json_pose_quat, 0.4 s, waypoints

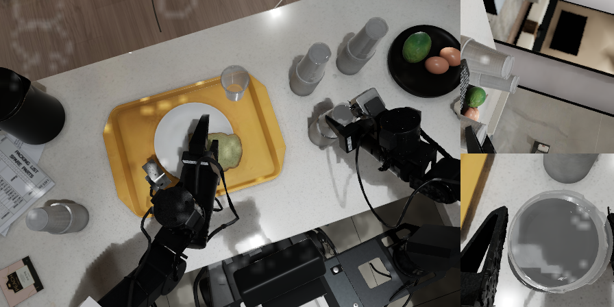R 333 -269 166, 77 9 -63, 11 -99 0, 55. L 382 5 267, 81 -53 -26, 30 1 95, 90. Camera 239 30 865, 16 -7 -99, -40 -92 0
{"right": {"position": [0.333, -0.269, 0.166], "rotation": [0.025, -0.902, -0.050, -0.428], "gripper": 0.055}, "left": {"position": [0.382, 0.005, 0.267], "rotation": [0.559, 0.661, 0.437, 0.244], "gripper": 0.090}}

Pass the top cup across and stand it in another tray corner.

{"right": {"position": [0.332, -0.269, 0.172], "rotation": [0.024, -0.904, -0.056, -0.424], "gripper": 0.053}, "left": {"gripper": 0.091}}
